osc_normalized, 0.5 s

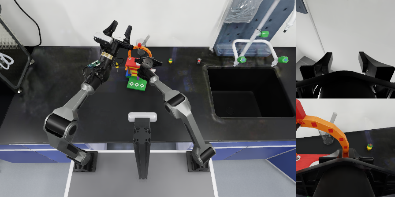R 586 -49 174, 85 -17 -50, -19 -98 1, 13. L 450 81 522, 81 -41 42, 45 89 0, 57. Camera -199 -12 1038, 50 -2 -87, -1 -100 2

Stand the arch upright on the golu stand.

[0.003, 0.004, -0.080, 0.003, -0.003, -0.001, 1.00, 0.000, 0.000, 0.000, 0.000, 0.000, 0.000, -0.34]
